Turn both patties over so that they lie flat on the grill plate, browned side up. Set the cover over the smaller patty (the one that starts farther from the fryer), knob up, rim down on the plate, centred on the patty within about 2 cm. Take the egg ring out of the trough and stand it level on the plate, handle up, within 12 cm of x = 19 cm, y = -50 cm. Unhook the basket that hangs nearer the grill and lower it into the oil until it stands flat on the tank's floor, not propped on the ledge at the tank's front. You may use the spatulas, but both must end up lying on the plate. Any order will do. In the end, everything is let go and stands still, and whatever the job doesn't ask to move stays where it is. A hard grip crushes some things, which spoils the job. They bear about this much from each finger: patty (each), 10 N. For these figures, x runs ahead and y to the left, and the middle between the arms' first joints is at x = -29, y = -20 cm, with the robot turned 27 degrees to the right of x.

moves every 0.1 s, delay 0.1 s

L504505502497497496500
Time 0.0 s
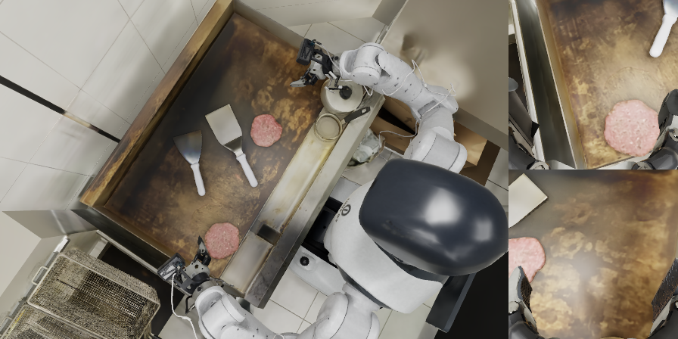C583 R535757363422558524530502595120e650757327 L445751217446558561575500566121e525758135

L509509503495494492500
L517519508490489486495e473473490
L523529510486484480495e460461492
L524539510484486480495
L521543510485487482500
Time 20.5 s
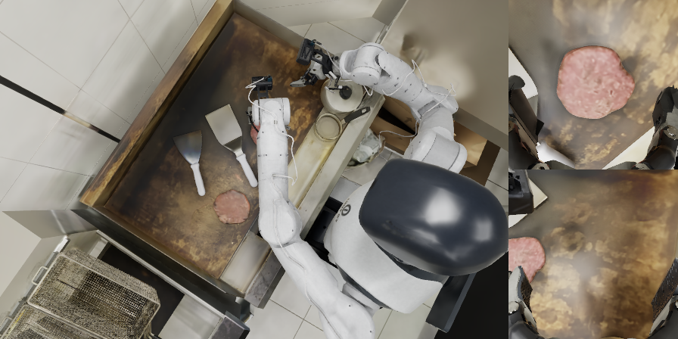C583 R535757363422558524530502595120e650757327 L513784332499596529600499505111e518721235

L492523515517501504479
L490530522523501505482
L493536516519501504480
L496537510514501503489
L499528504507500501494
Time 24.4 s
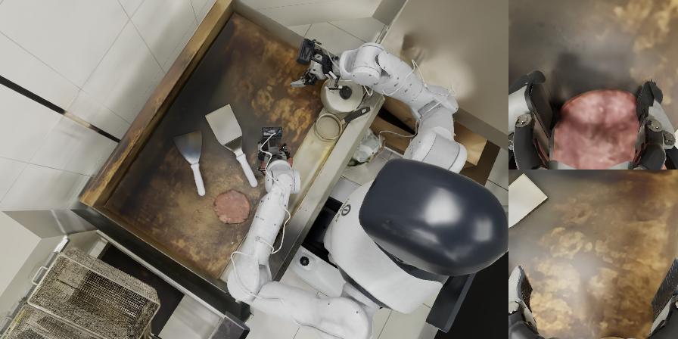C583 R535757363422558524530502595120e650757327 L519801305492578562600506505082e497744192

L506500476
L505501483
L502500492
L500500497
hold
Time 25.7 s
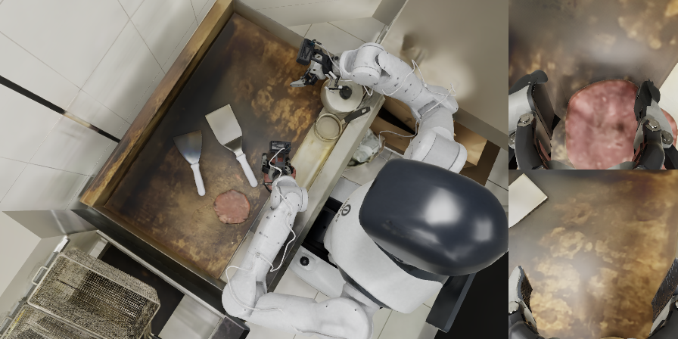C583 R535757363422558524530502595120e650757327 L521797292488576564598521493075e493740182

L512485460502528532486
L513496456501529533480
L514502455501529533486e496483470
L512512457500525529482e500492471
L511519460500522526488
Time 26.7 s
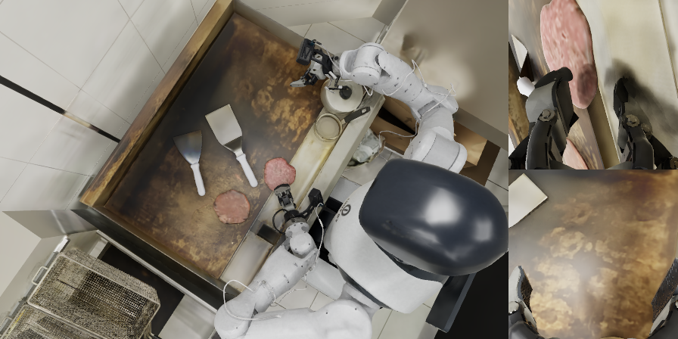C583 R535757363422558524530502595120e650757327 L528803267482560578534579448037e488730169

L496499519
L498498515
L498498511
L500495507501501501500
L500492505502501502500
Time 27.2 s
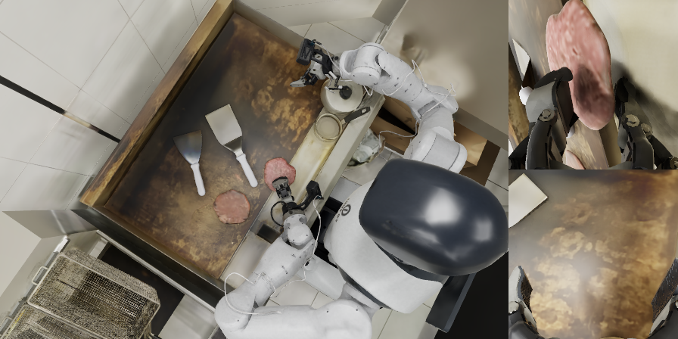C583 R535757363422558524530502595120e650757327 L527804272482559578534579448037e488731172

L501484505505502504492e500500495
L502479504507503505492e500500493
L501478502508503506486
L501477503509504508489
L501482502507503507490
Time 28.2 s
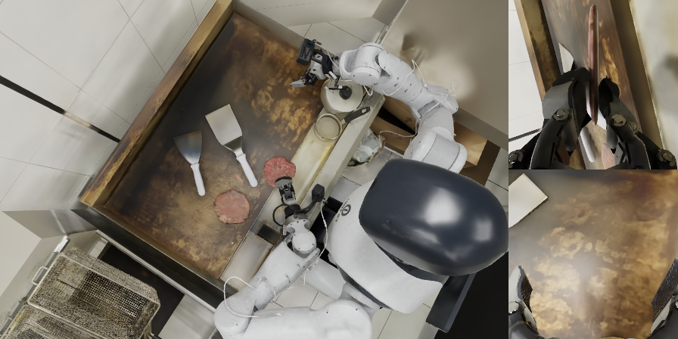C583 R535757363422558524530502595120e650757327 L527792274480543588518590460008e488730170

L501498502
L500497502
L500498502
L500498501
hold
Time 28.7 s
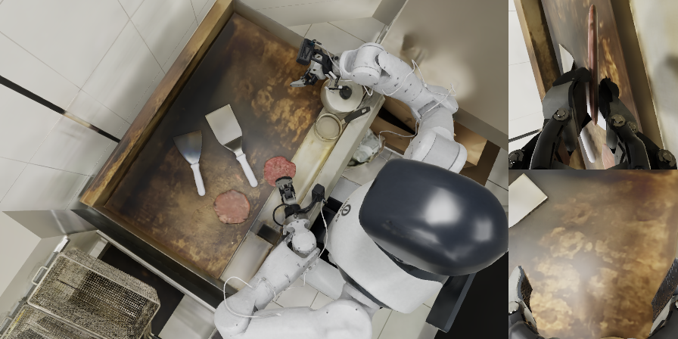C583 R535757363422558524530502595120e650757327 L527791274480543588518590460008e488730170

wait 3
L500495508502498494500
L500490515503496489500
L499481529505492477500
L500476538507489466500
L498474542509485462500
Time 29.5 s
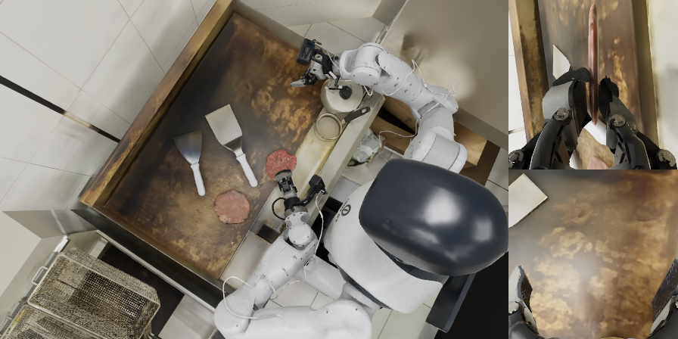C583 R535757363422558524530502595120e650757327 L528786282484545588545583466008e489731171

L498480539508483459500
L499485536507483458500e516536504
L498488534507483457500e521540504
L498493532506482456500
L498496532505482457500
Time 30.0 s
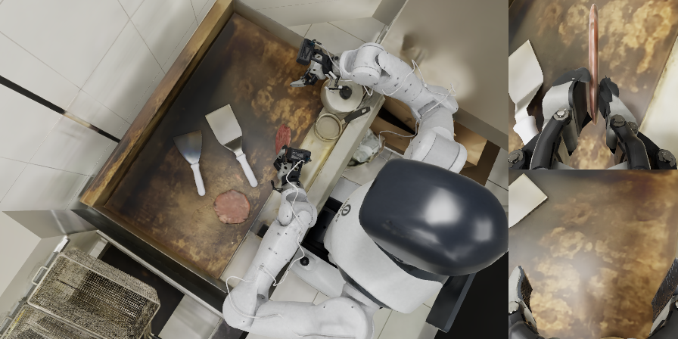C583 R535757363422558524530502595120e650757327 L528777303493543590598520499008e497747176

L499499532504482457500
L498502531504482457500
L498506529503482457500e546541517
L498510528502482456500e551538519
L499513525501482455500
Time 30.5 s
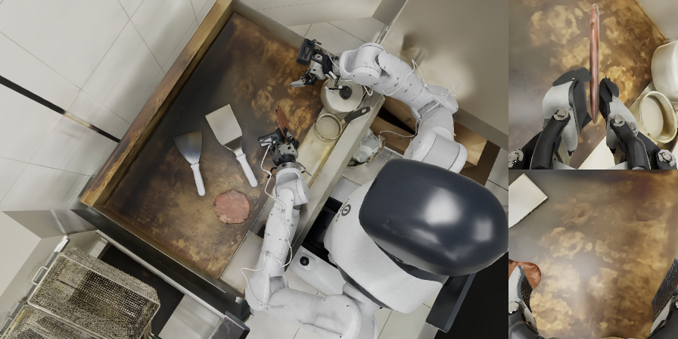C583 R535757363422558524530502595120e650757327 L528777317497542591584451525008e513763183

L499516523501481456500
L499519519500481456500
L501522516500482456500
L499518511500486468500
L501515507499491478500
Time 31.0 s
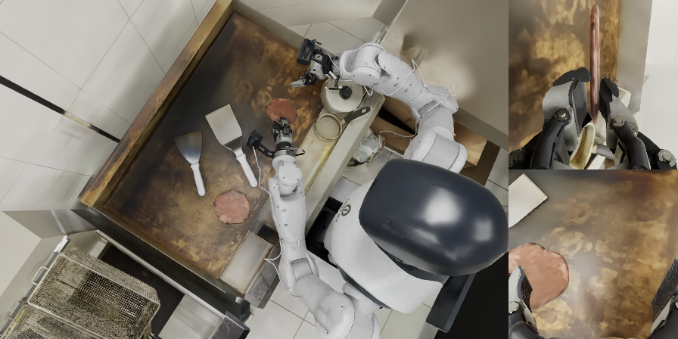C583 R535757363422558524530502595120e650757327 L527784328501541591517410541008e537774193

L501508503500496489500
L502504501500499496500
L501502500
hold
L502501500
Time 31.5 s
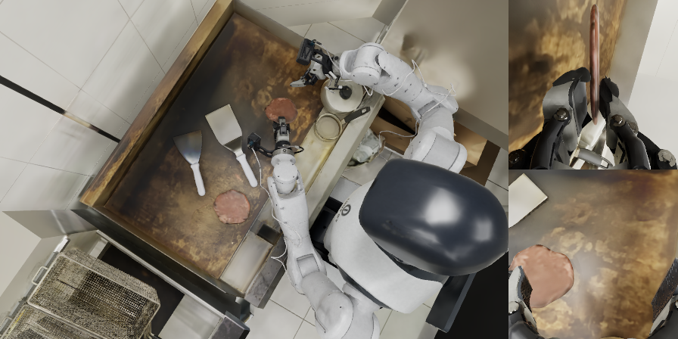C583 R535757363422558524530502595120e650757327 L527787329501542591501409542008e544775195

L502501500
L502501500
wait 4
L501504500
L501508500
L500511500
L499511499
L499510499499499501519
L499508498499499501519
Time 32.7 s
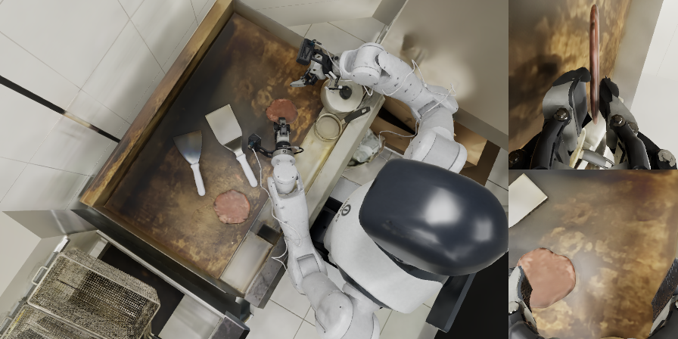C583 R535757363422558524530502595120e650757327 L528791329502542591501409542010e544775195

L500511496492500500521
L499514494485500500511
L498506489488500501508
L498502483492500502500
L497492477495506509510
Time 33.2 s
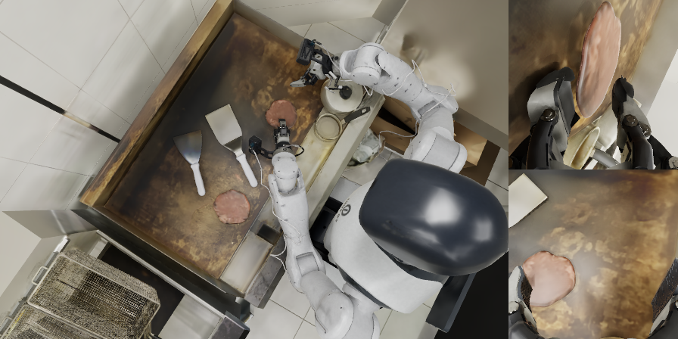C583 R535757363422558524530502595120e650757327 L528796324501557582500418557035e539773196

L499480475497511514509
L496470488497520526521
L497467501496527534517
L494466509496529538525
L494469510496529538517
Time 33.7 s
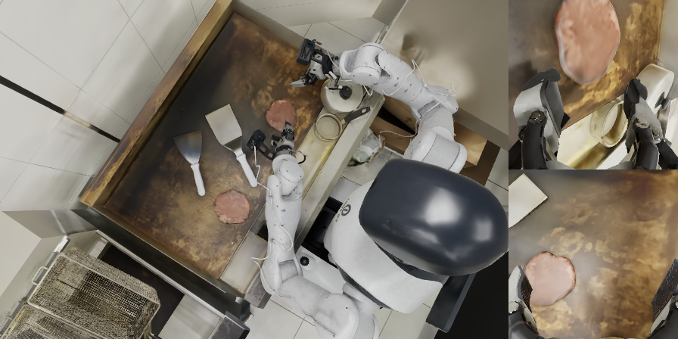C583 R535757363422558524530502595120e650757327 L529784319505564577555435552064e519765195

L494478508497521529516
L493485506498514520508
L495494502498507510505
L494498500500501504500e499498501
L496501499e502503499
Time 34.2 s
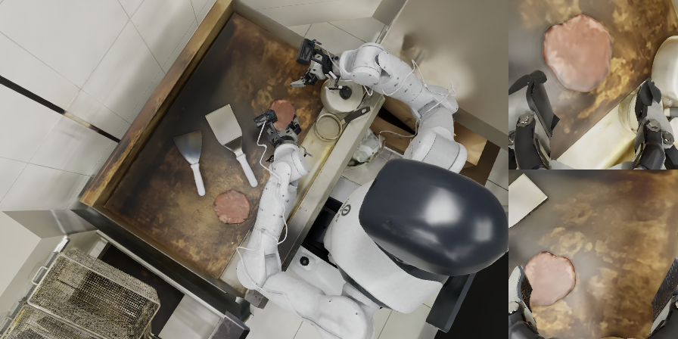C583 R535757363422558524530502595120e650757327 L528777322502568574583457537080e504750201

hold
hold
L498499500
L498499500
L498499500
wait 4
L493498492499499501500
L487496484499498502500
L474491469498496504500
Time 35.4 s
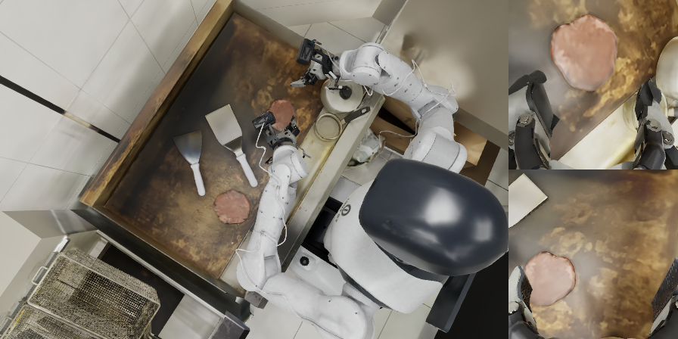C583 R535757363422558524530502595120e650757327 L526777319500568573583458538080e503750198

L466488457498495505500
L461485453498494505495e486495458
L462486452498495505495e490495457
L463487451498495504494
L462488451497494505500
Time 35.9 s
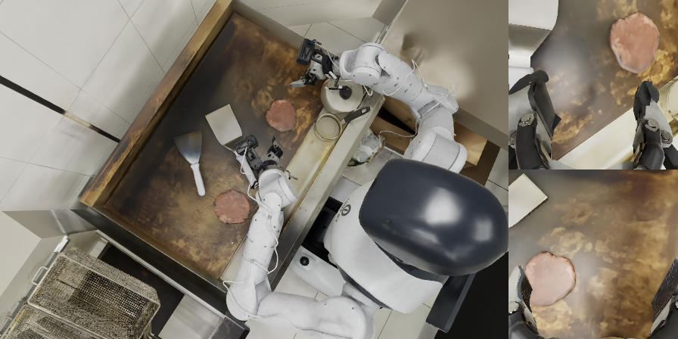C583 R535757363422558524530502595120e650757327 L505770295486570570582468548075e496746178

L462487451497494505500
L462486451498494505500e501491455
L461486451498494505495e506492455
L463489451497494504495
L462488450497494504495
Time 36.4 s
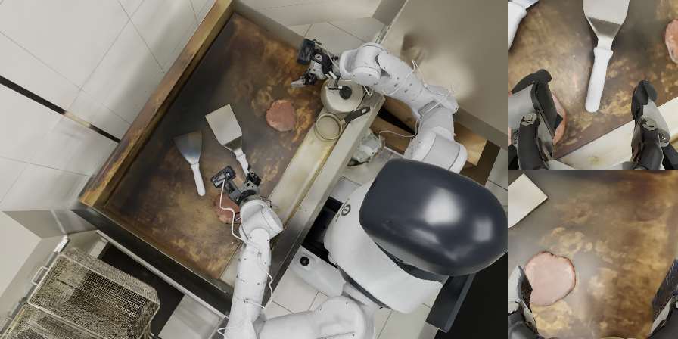C583 R535757363422558524530502595120e650757327 L487763273474571565579477557071e495739157

L461488450497494505500
L461488450497493505500
L461488450498493504500e517483461
L461488450498494505494e520482463
L461489450497494505494
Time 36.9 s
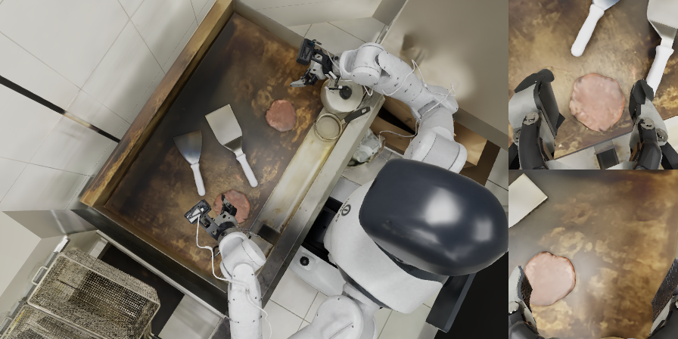C583 R535757363422558524530502595120e650757327 L465755246459570558574488566066e502727134

L461489449497493504494
L460489449497493504500
L459489448496493505500
L459489448496493505500
L460489448497493505495
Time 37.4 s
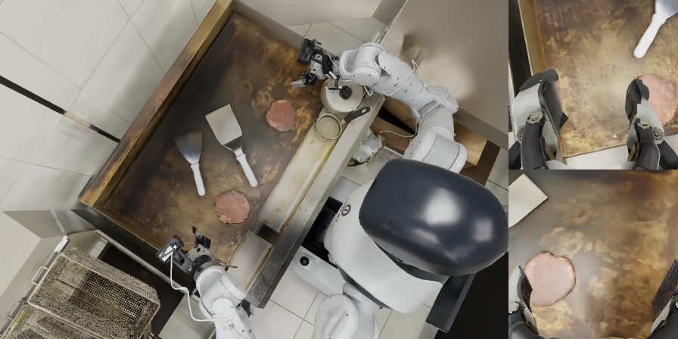C583 R535757363422558524530502595120e650757327 L445748221447568551567497574061e512710120

L460490447497493504495
L460491446496493504495
L460491447496493504500
L460490448496493504500
L461488449497493505500e507484500
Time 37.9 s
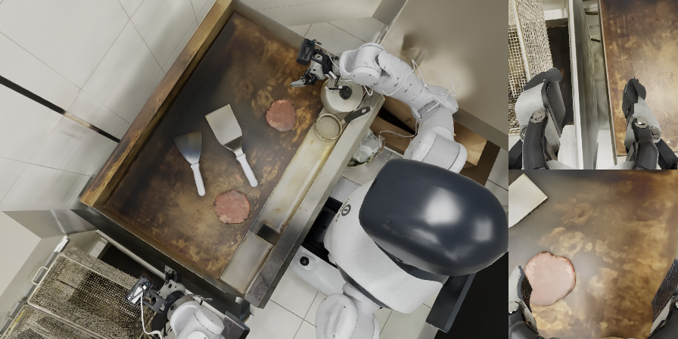C583 R535757363422558524530502595120e650757327 L426742199438566542560506580055e520692115

L470491460498494504500e505488501
L480497471499495501500
L491501487
L497502495
L501503499
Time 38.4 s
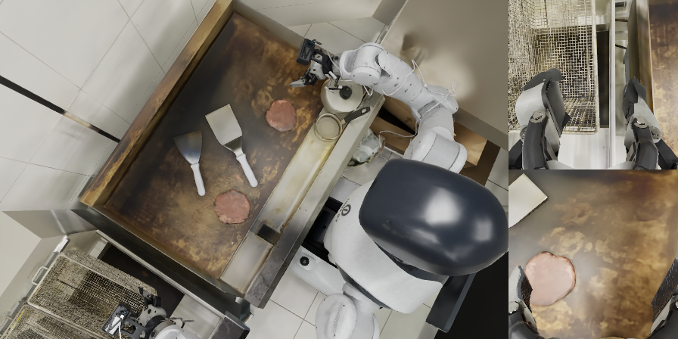C583 R535757363422558524530502595120e650757327 L415738184431563536554510584055e522689115

L501503499
L501503499
L500502500
hold
hold
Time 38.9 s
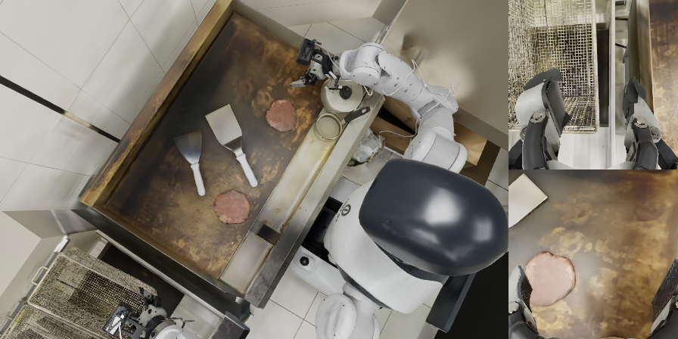C583 R535757363422558524530502595120e650757327 L415738184432564536554510584055e521689115

hold
L495505503500500500493
L489509505500500500493
L479517510500500500490
L471522514500500500493
L469525518503500499490
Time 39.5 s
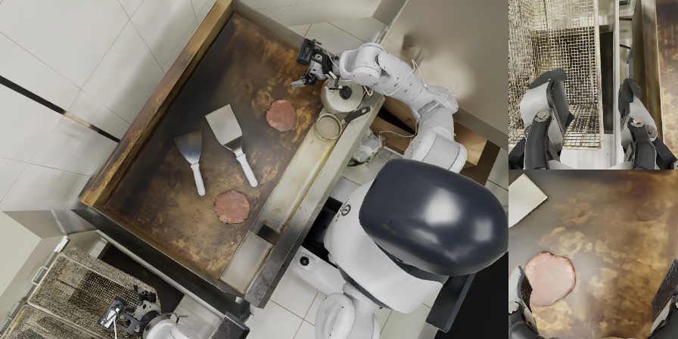C583 R535757363422558524530502595120e650757327 L407745187432565534554514583044e514704119

L469522520504500500493
L474515516502500501489
L481513512502500500491
L488508507501500500492
L492505505
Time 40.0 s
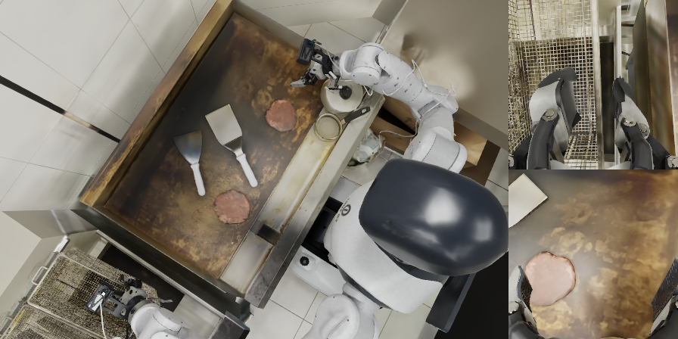C583 R535757363422558524530502595120e650757327 L397754193432564536554511583030e505726128

L496502503500500500471
L499500502500500500473
L500499501500500500485
hold
hold
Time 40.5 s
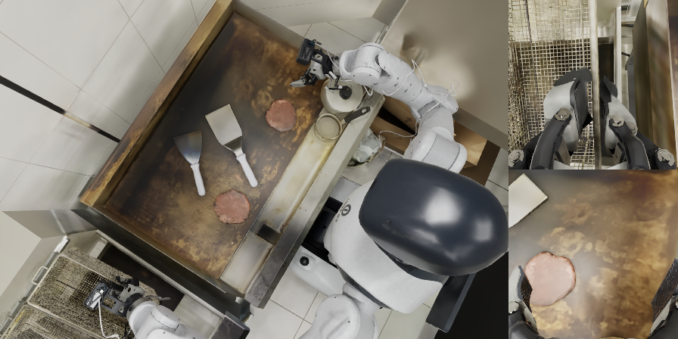C583 R535757363422558524530502595120e650757327 L395755194432564536554510584005e504727130

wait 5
L499493500
L499487500
L499474501
L499462501
L498464501
L497471500
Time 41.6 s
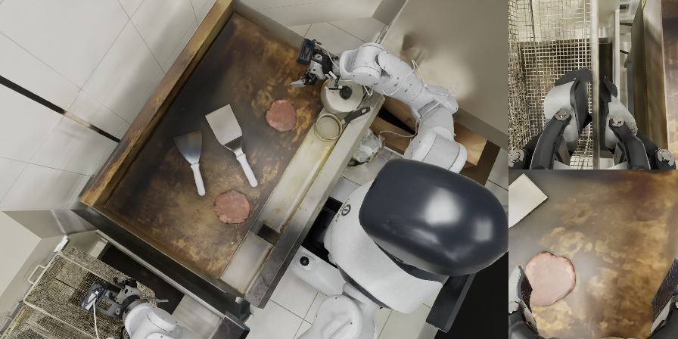C583 R535757363422558524530502595120e650757327 L396747195433565536554510583005e503726131

L498483499
L498489500
L498492500
L498492500
L498493500
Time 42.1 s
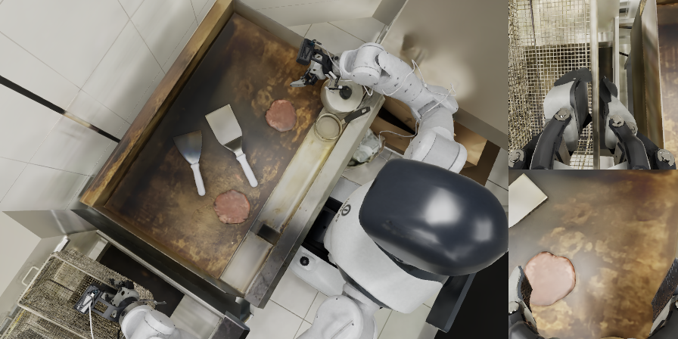C583 R535757363422558524530502595120e650757327 L396744195433565536554510583005e502725132

L498494499
L499494499
L499494499
L499496500
hold
hold
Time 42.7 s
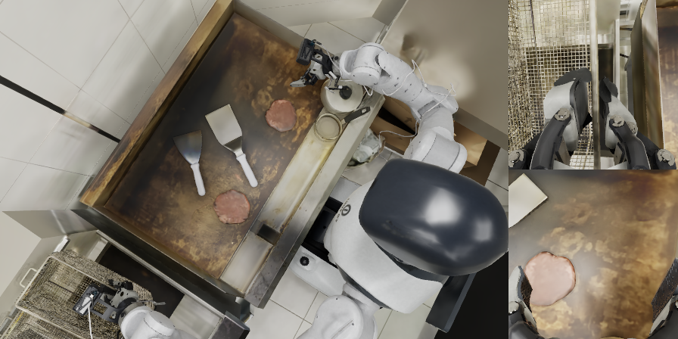C583 R535757363422558524530502595120e650757327 L395743194432564536554510584006e503724131

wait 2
L505499497
L510499495
L521505488499502499495
L529512483498503497495
L520531484494502494496
L508547490492500491496
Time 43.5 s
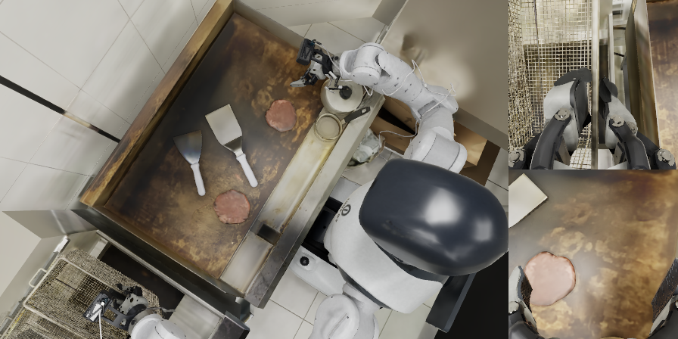C583 R535757363422558524530502595120e650757327 L403742191433564539557510582005e508719124

L504558497492499488496
L502556499493499488496
L501553500494499489496
L501555499494499489496
L501557499494499490496e492524520
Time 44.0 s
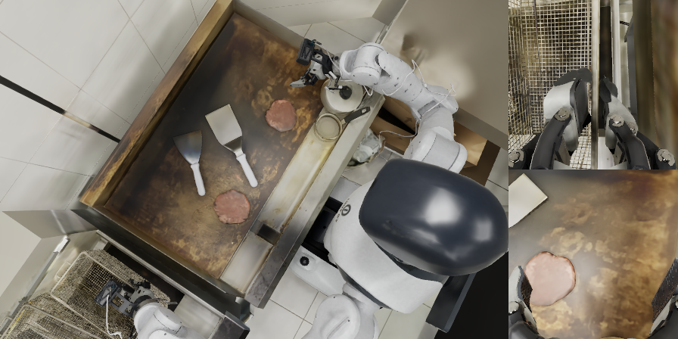C583 R535757363422558524530502595120e650757327 L403769190446579530558510581005e505727130

L501557498495499491496e494524520
L502557498497499494496
L503558496498499496496
L503558492498500496496
L502556488498500496496
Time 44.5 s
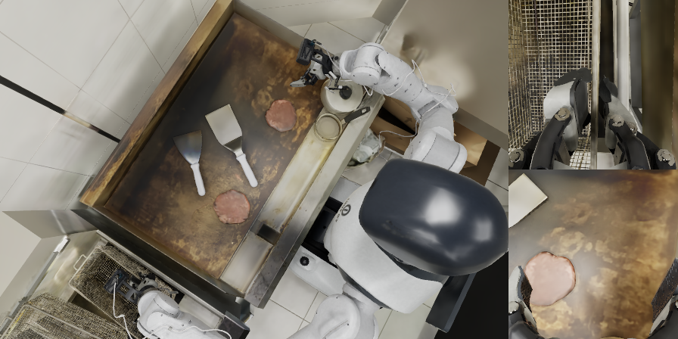C583 R535757363422558524530502595120e650757327 L401791190450582527558509581005e503736137

L498547481498499497496
L496541478498499498496
L495537478498499498496
L496535481498499497496
L499533488
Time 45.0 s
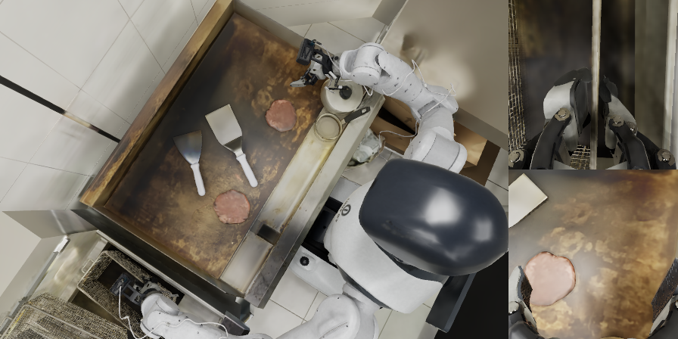C583 R535757363422558524530502595120e650757327 L397811182451583526559509580005e502741142

L502532493
L505527497
L505522496
L504516496
L505512497
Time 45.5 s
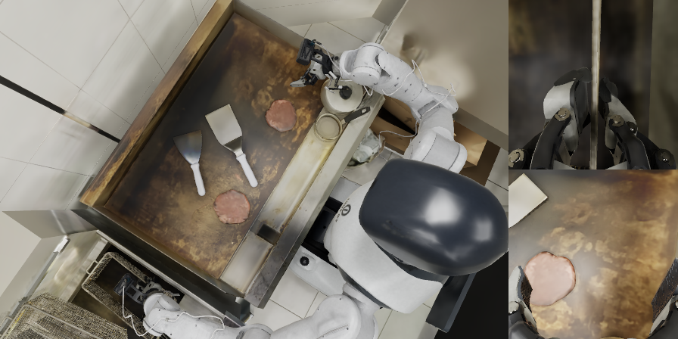C583 R535757363422558524530502595120e650757327 L397820181451583526558509581005e501743147

L505509498
L505508498
L505507498
L505507498
L505507498
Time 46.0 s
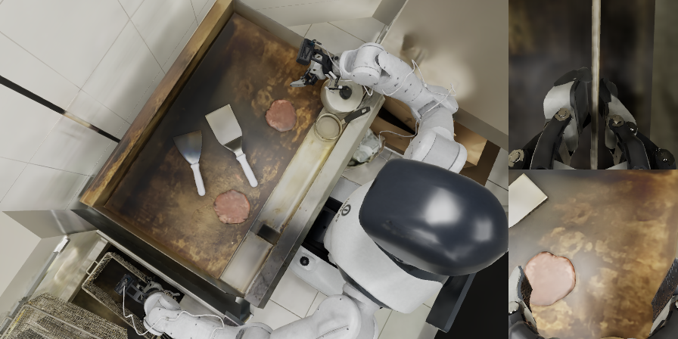C583 R535757363422558524530502595120e650757327 L397821181451583526558509581005e501744148

L504506497
L503504498
L502503499
L501502499
L501501499
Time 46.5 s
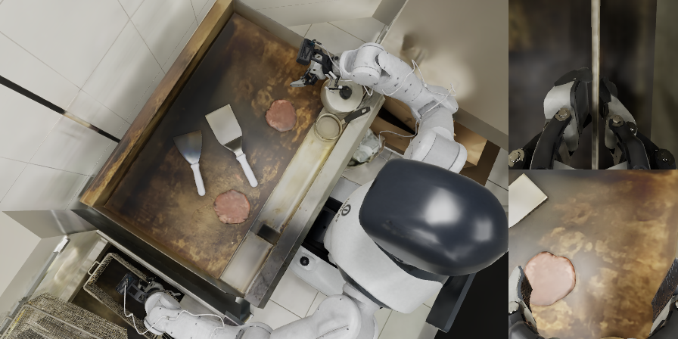C583 R535757363422558524530502595120e650757327 L397822180452584525558509581005e501744148

hold
L501501500500500500520
L501500500500500500520
L501501499500500500516
L501501498
hold
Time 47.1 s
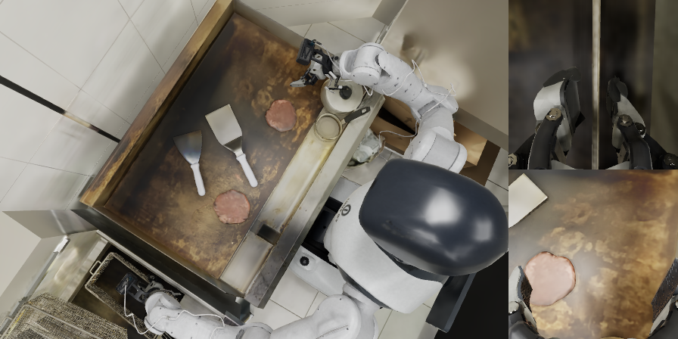C583 R535757363422558524530502595120e650757327 L398822181452584525558509581023e501744148

hold
hold
L501495500
L502489499
L503477498
L504468497
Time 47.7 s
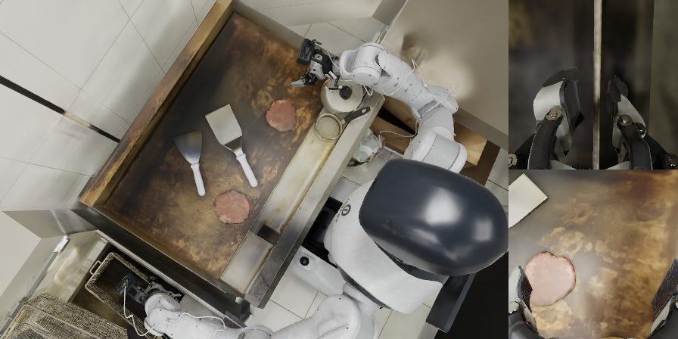C583 R535757363422558524530502595120e650757327 L399818180452584525558509581024e502742144

L505459498501500502500
L507455498502500503500
L509450499504500504508
L510446499506500506508
L511444499506500506511
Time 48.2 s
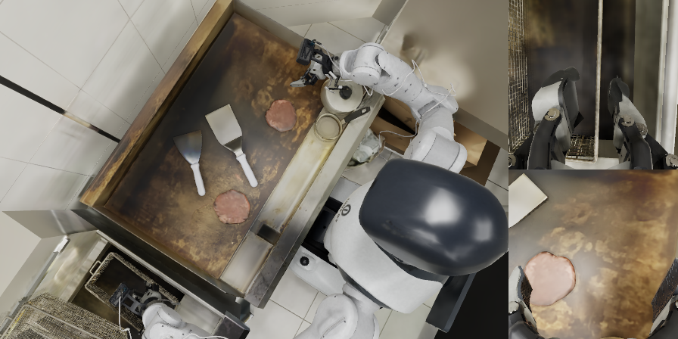C583 R535757363422558524530502595120e650757327 L402796179448581529556507582028e507734132

L512444498506500506507
L512444499506499507510
L512445498506499506507e517456476
L512454498505500505510e516469483
L508471499502500504507
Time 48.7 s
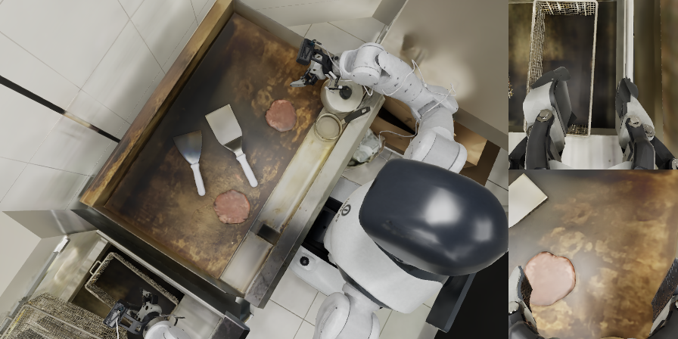C583 R535757363422558524530502595120e650757327 L407764179438569538554502584044e515718118

L510469499503500503500
L508469499504499503500
L504470500505499504500
L503487500503500502500
L501496500
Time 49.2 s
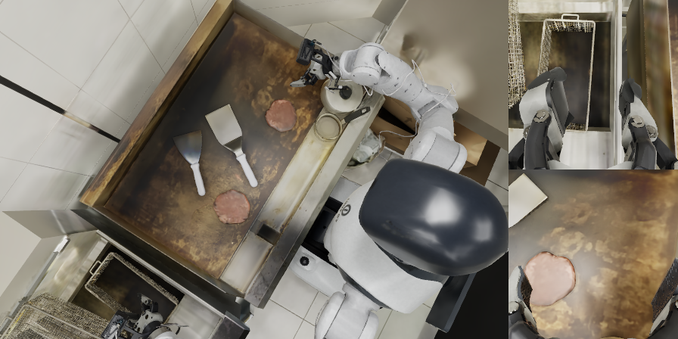C583 R535757363422558524530502595120e650757327 L410751178435564541553500585048e520721115

hold
hold
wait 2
R498499497500499500500e500498502
R493498489501496499500e500491508
R488496478502491497500e500482516
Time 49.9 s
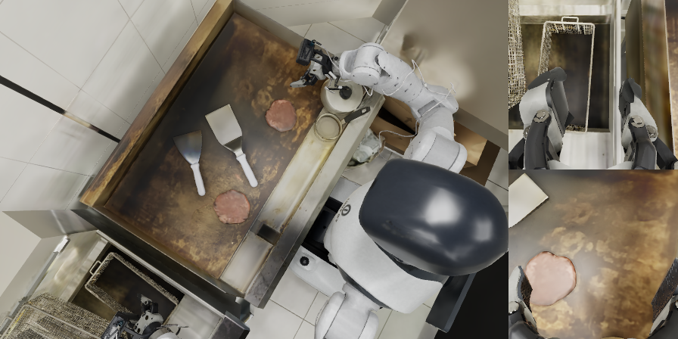C583 R534757362422558523529502596120e650755328 L410751178435564541553500585048e520722115

R486497469502488495500e499472522
R488500464503487493500e501463525
R496507463503486490500e502454525
R507515466502488486500e505445523
R519523475501492483500e507438518
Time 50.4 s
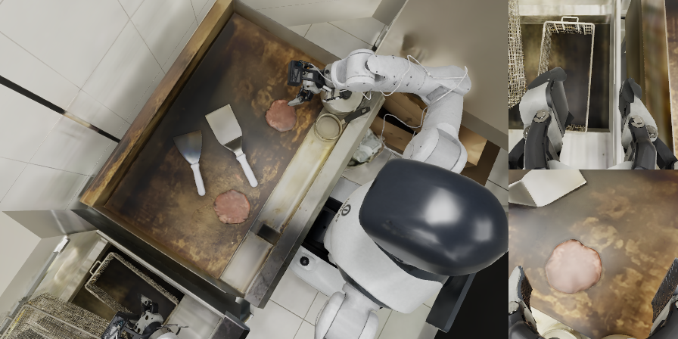C583 R530759345426567508508498600120e651738338 L410752178435564541553500585048e520722115

R532527486500496481500e510435510
R545529499499502480500e514433502
R555526510499507480500e518432492
R564522518499513481500e520435483
R568517523498517483500e521441476
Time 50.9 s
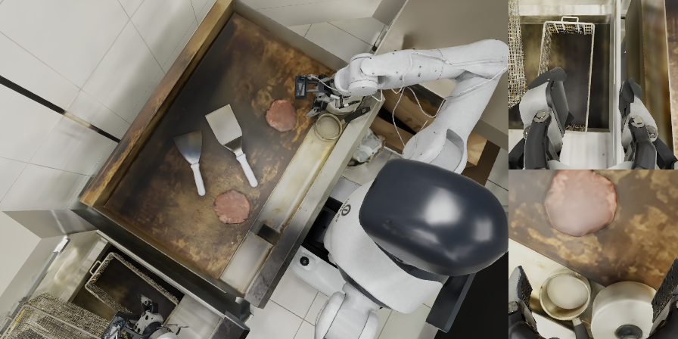C583 R550772341453588505509499600120e657706340 L410752178435564541553500585048e520722115

R569511524497520486500e522449470
R565505524498522489500e521457467
R558501519498521492500e518466467
R549499514498518495500e515474470
R537499510499515497500e512482476
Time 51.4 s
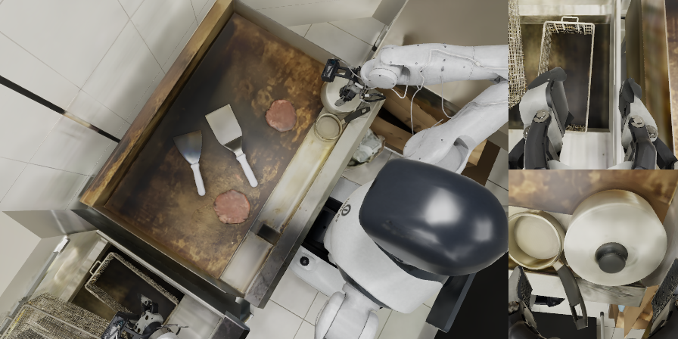C583 R582776351475596512543500590120e666684326 L410752178435564541553500585048e520722115

R522499505500509498500e507490486
R508499501500503499500e503496494
hold
hold
hold
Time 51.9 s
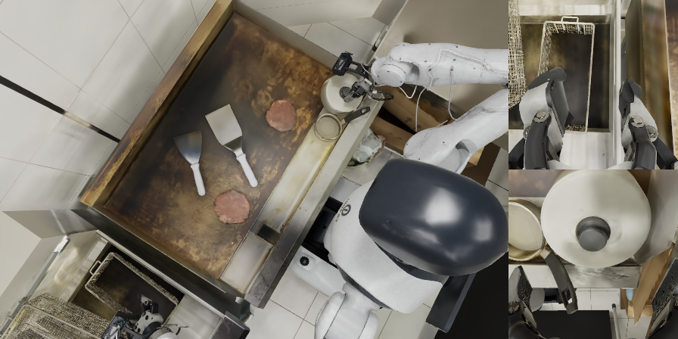C583 R590776353479597514553499585120e669680321 L410752178435564541553500585048e520722115

hold
R500505500500500501484
R499511500500500501484
R499522498500500500460
R498530497500500500461
R499530496499500500460
R499526498498500499478
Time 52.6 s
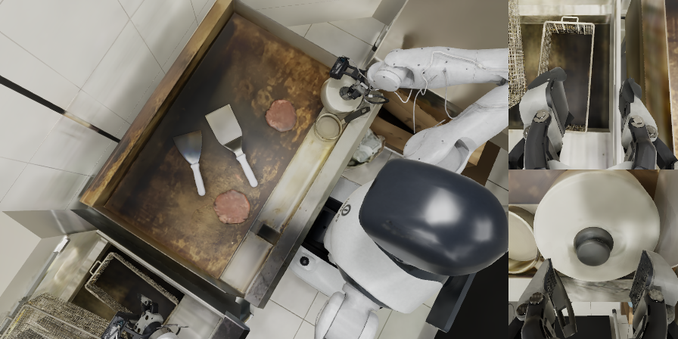C583 R589784353477596515553499585069e667682324 L410752178435564541553500585048e520722115

R499517500499500499490
R499510500
R500504501
R501502501
hold
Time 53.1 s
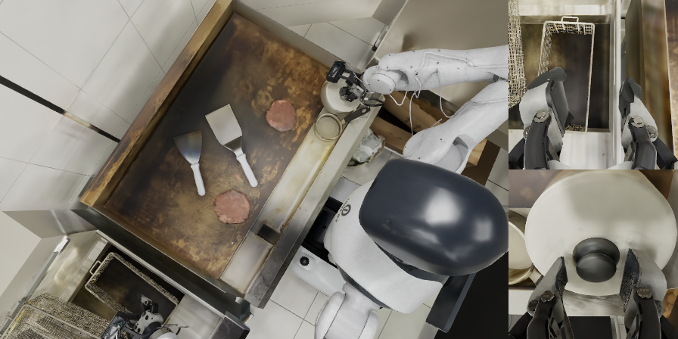C583 R588790353478596514553500585054e666686328 L410752178435564541553500585048e520722115

hold
hold
R501501500500500500460
R500501500500500500460
R500501500500500500460
R500500500500500500462
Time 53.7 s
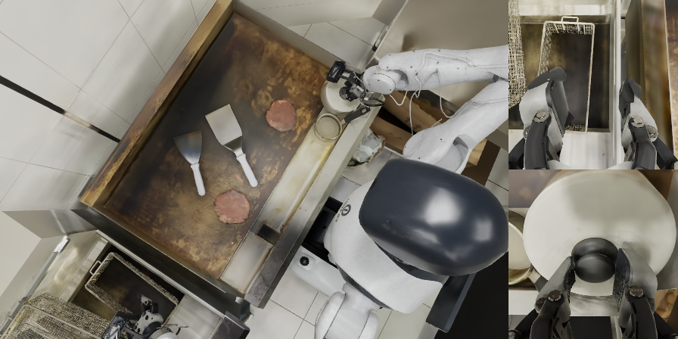C583 R588790353478596514553500585038e666686328 L410752178435564541553500585048e520722115

R500500500500500500462
R500500500500500500462
R500496500
R499492500
R495479502498500497490
R490469504497500495490
R483461509496500492490
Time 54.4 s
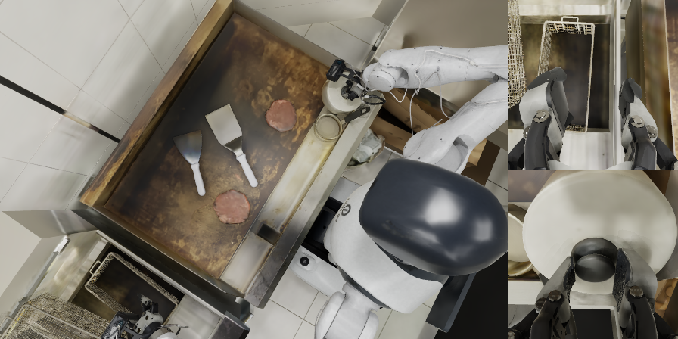C583 R588786353482598511553500585038e665686329 L410752178435564541553500585048e520722115

R480459510494500489490
R481468508495500493490
R485478505496500496490
R493489502498500498490e490499506
R495496501e495491500
